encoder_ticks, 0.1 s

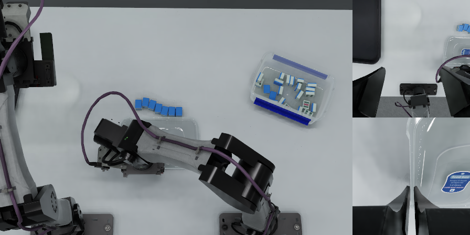R joints 63 105 68 -53 1 -26, 149 18 26, 1 0 -100, 100 -1 1, 6. L joints 11 85 111 -88 5 9, 273 275 307, 48 0 -88, 2 -100 1, 87. Camera -121 -24 1200, 32 0 -95, -1 -100 0
2762,3244,2825,1445,2056,1747,6,2177,3015,3314,1049,2110,2149,87

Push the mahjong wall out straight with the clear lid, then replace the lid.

2732,3262,2848,1437,2055,1709,0,2177,3015,3314,1049,2110,2149,87
